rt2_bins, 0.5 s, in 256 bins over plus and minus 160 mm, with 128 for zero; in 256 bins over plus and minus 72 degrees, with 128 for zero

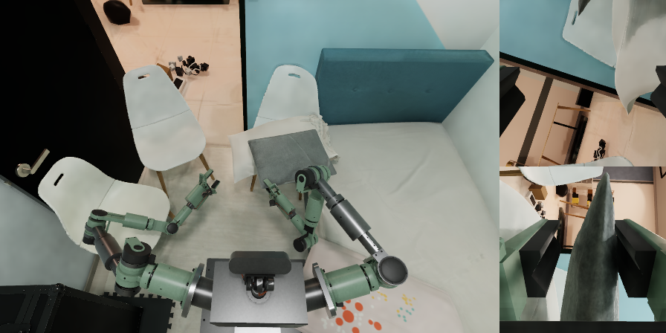R 470 -49 232, 83 56 -3, 1 5 100, 34. L 533 212 212, 85 -53 3, -15 -29 -94, 75. Camera -170 21 1353, 55 1 -83, 1 -100 -1

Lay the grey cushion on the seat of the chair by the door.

0 114 175 126 128 129 159 255 101 101 137 154 114 93 0
